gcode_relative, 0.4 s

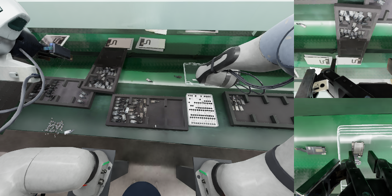R 598 -336 14, 34 0 -94, -1 100 -1, 30. L 350 366 400, 51 -1 -86, 0 100 -2, 88. Camera 43 10 704, 47 7 -88, 8 -100 -3

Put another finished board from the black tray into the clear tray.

T1 G91 G1 X-7.8 Y-4.8 Z31.1 A0.1 B-0.7 C0.0 S30.0
